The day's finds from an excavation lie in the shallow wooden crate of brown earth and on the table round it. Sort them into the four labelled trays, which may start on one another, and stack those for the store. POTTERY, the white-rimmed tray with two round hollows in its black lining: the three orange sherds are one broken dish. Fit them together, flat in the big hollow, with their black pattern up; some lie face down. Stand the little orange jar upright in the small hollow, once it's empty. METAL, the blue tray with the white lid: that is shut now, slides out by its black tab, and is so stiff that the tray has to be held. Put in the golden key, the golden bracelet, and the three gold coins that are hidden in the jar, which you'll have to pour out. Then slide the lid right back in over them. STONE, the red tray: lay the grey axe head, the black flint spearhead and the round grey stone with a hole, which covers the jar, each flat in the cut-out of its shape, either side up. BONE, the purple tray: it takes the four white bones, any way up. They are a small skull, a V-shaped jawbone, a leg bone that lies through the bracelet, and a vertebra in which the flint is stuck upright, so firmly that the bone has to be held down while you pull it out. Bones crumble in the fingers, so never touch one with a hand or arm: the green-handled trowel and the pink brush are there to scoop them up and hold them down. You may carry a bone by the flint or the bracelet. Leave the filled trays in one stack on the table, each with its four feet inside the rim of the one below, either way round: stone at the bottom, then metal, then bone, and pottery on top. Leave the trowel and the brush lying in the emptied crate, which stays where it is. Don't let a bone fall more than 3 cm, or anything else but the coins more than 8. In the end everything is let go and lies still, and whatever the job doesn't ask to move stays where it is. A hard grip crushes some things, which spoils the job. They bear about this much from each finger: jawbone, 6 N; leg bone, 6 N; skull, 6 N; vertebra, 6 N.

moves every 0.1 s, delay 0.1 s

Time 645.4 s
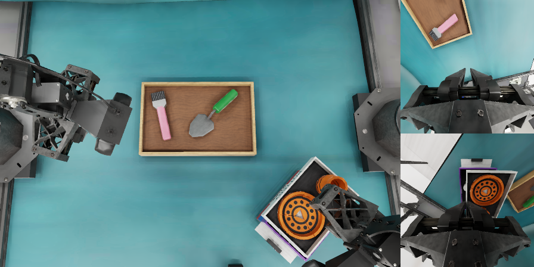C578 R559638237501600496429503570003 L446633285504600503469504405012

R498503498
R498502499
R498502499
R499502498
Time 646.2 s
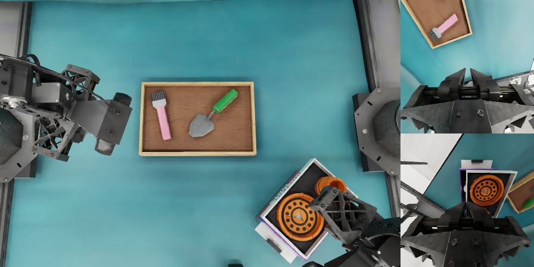C578 R559638236500600497429502570003 L446633285504600503469504405012

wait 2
R501500499
R503501496
R507502493
R508503492
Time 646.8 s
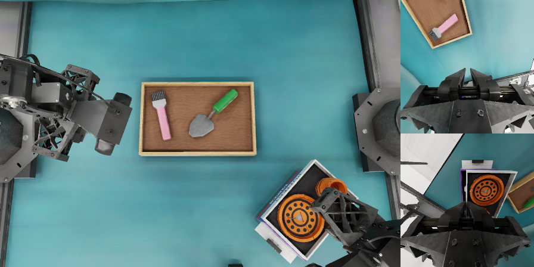C578 R559639235500600497429502570003 L446633285504600503469504405012

R507502494
R506504497501499498498
R505504498
R504506499
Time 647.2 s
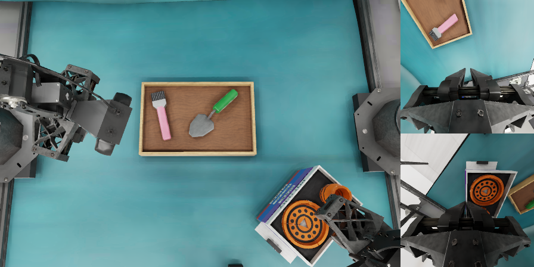C578 R561639233500600497428502570003 L446633285504600503469504405012

R503508500
R502507501
R503508502
R503508502
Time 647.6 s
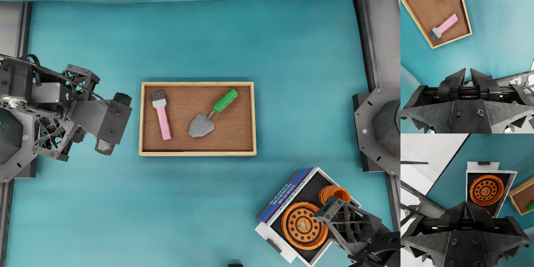C578 R561641232500600497428502570003 L446633285504600503469504405012

R503506502
R503504502
R503503502
R504503502
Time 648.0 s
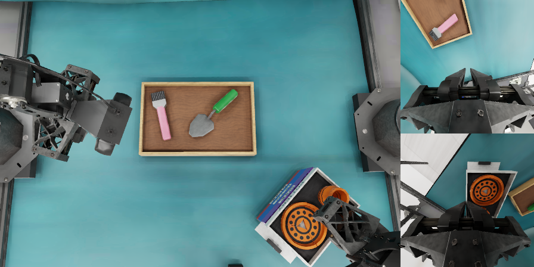C578 R561642232500600497428502570003 L446633285504600503469504405012

R502502502
R501501502
hold
hold
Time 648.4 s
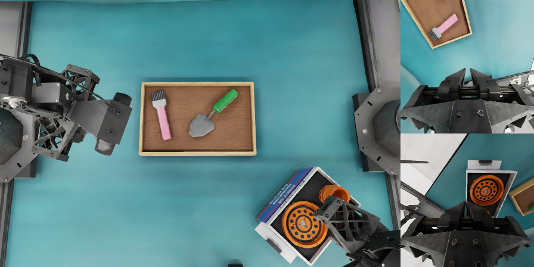C578 R562642233501600497428503570003 L446633285504600503469504405012

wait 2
R500502501
R499503500
R499504500
R499505500
R499503499
R499502500
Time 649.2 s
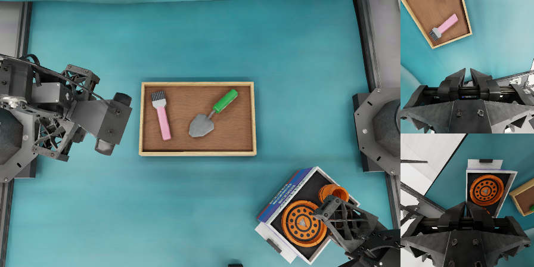C578 R562644233501600497428503570003 L446633285504600503469504405012

hold
hold
R500501500500500500514
R500501500500500500510
R500501499500500500507
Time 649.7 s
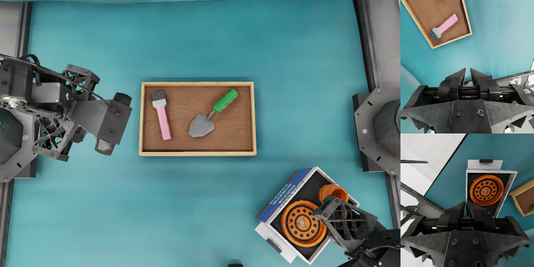C578 R562644233501600497428503570009 L446633285504600503469504405012

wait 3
R501499500
R500497500
R500485500
R500474501
R498468498
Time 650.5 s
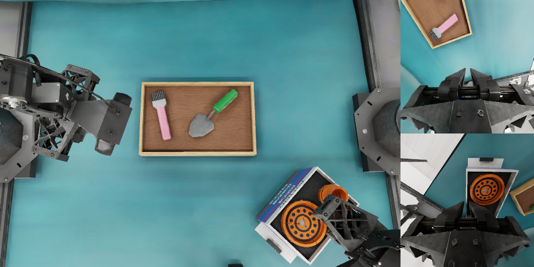C578 R563643233503600499428503570013 L446633285504600503469504405012

R497469497498500502500
R496478497498500503500
R497486497498500502500
R497491497498500502500
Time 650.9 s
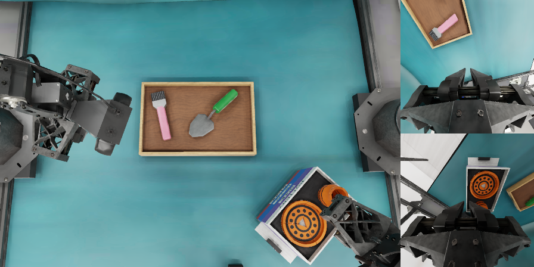C578 R563636234503600499428503570013 L446633285504600503469504405012

R497491497498500502500
R497491497498500502500
R497491497498500502500
R498494497
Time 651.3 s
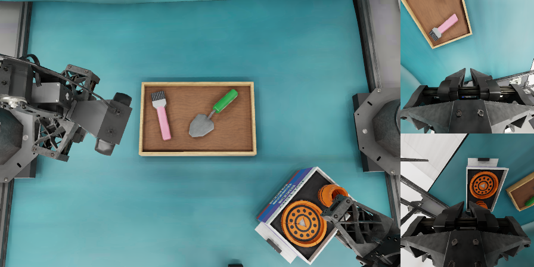C578 R562635233502600499428503570013 L446633285504600503469504405012

R498497499
R499498499
hold
hold
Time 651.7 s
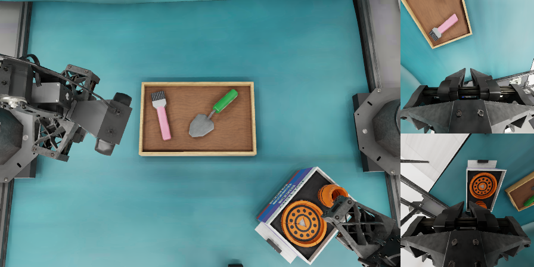C578 R562634233501600498428503570013 L446633285504600503469504405012

hold
hold
R502495501500500500540 L500500499500500500540
R504490502500500500540 L499500500500500500540
R513484504499497500534 L500500500500500500534
